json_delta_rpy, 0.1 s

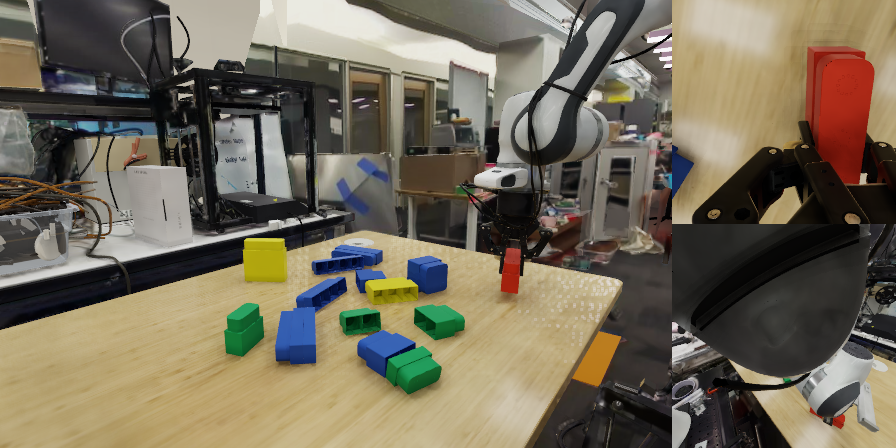R 499 -238 53, -1 1 -100, -89 -46 0, 32. Camera 106 499 316, 79 -58 -21, -59 -81 -1

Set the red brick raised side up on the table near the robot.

{"arm": {"position": {"x": 0.2, "y": 0.1, "z": -3.2}, "grip": 0.00}}
